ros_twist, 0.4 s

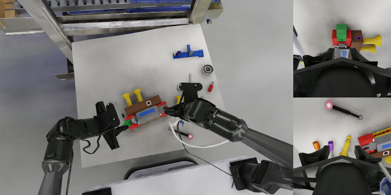R 271 -85 75, 21 -7 -97, 22 98 -2, 62. L 270 146 90, 12 -61 -78, 98 20 -1, 31. Camera 161 84 750, 27 -6 -96, -19 -98 1

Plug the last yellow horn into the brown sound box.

right_twist: {linear: {x: 0.016, y: 0.007, z: -0.026}, angular: {x: -0.02, y: -0.16, z: -0.35}}
right_gripper: {position: 0.063}
left_twist: {linear: {x: 0.001, y: 0.001, z: 0.001}, angular: {x: 0.00, y: 0.01, z: 0.01}}
left_gripper: {position: 0.031}
